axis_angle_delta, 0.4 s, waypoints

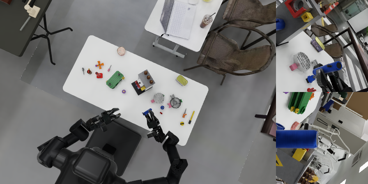R 424 -161 170, 63 77 3, 65 -55 52, 24. L 323 42 210, 76 -59 -28, -64 -59 -49, 38. Camera 423 -72 1383, 9 4 -100, 45 -89 0

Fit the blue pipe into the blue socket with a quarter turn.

right position: -1.3 3.1 0.9; rotation: 0.57 0.78 -0.25 26.4; gripper: 1.3
left position: 0.0 0.0 0.0; gripper: 3.7
